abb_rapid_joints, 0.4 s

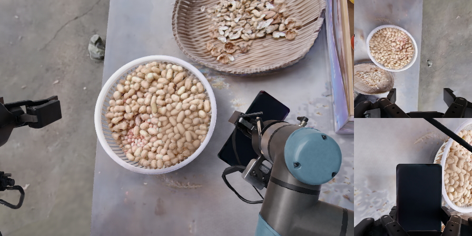R joints 74 -111 143 -137 -72 19, 386 -96 142, 32 23 -92, 48 80 37, 78. L joints 72 -127 112 -103 -82 -17, 372 268 426, 48 -1 -88, -1 100 -2, 88. Camera 197 -59 1021, 24 14 -96, 3 -99 -14
T_ROB_R: MoveAbsJ [74.3,-110.7,143.3,-137.0,-72.2,19.1], vmax, fine, tool0;
T_ROB_R: g_MoveTo 78.5;
T_ROB_L: MoveAbsJ [71.7,-126.8,112.4,-103.1,-82.0,-16.7], vmax, fine, tool0;
T_ROB_L: g_MoveTo 87.6;

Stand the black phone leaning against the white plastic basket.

T_ROB_R: MoveAbsJ [85.9,-130.9,151.7,-144.1,-72.8,56.2], vmax, fine, tool0;
T_ROB_R: g_MoveTo 38.0;
